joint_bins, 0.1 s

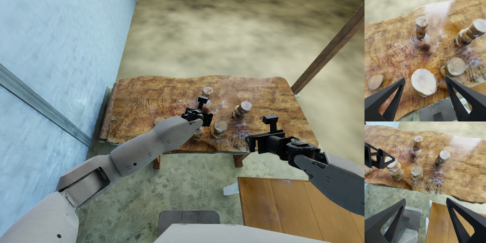R joints 9 -64 21 132 -83 -35 -47, 438 -255 278, 64 10 -76, 18 -98 1, 89. L joints 33 27 -62 -95 76 38 -47, 607 -30 183, 60 -22 -77, -34 -94 1, 89. Torso joints -72. Head 0 58. Camera 161 60 849, 53 0 -85, 1 -100 0

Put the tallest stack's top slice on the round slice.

128 128 128 128 128 128 128 253 128 128 128 129 128 128 129 253 128 128 128
